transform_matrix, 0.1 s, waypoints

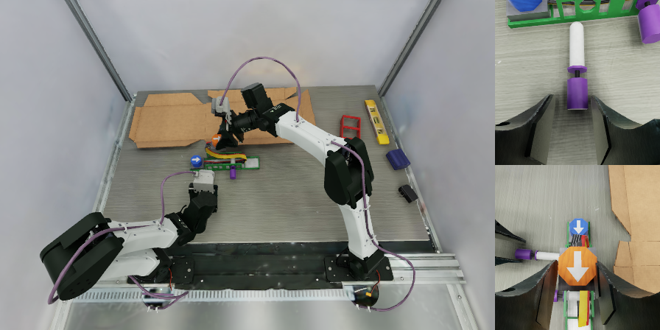R 383 125 168, -3 90 -42, 100 3 -1, 38. L 249 176 27, 88 -4 -48, -7 -100 -4, 40. Camera -112 24 853, 50 1 -87, -1 -100 -2
right matrix: 0.002 1.000 -0.030 0.383 0.425 0.026 0.905 0.125 0.905 -0.015 -0.425 0.168; gripper: 0.038
left matrix: 0.472 -0.069 0.879 0.249 -0.071 -0.997 -0.040 0.176 0.879 -0.043 -0.476 0.027; gripper: 0.040

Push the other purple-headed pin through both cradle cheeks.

right matrix: 0.016 1.000 -0.019 0.378 0.437 0.011 0.899 0.137 0.899 -0.023 -0.437 0.121; gripper: 0.000
left matrix: 0.431 -0.067 0.900 0.257 -0.022 -0.998 -0.063 0.170 0.902 0.007 -0.432 0.021
